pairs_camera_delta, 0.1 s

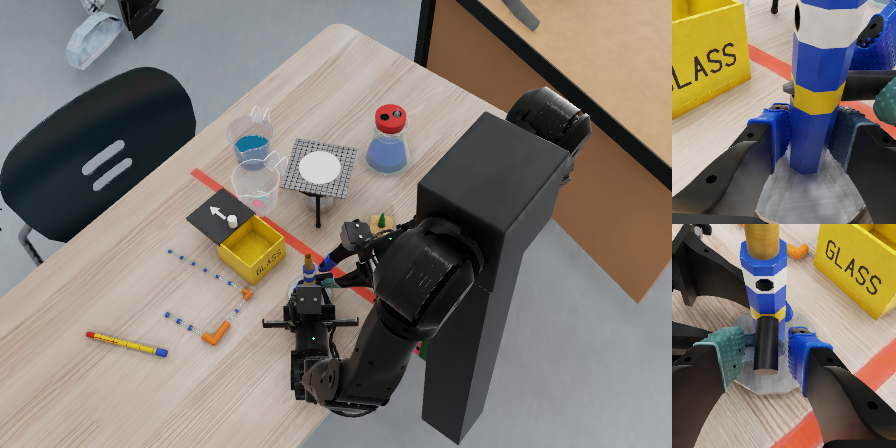R -17 92 1314, -87 41 28, -20 -81 54, 26. L -48 113 1337, -2 -70 71, 100 -2 2, 22. Camera 1206, 1 -56 -83

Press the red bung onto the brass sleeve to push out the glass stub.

R: position x=+12 y=-7 z=-1 rotation rx=-0.3 ry=+0.3 rz=+0.2 grip=+1 | L: position x=+6 y=+10 z=+6 rotation rx=-2.5 ry=+0.8 rz=+0.3 grip=-22
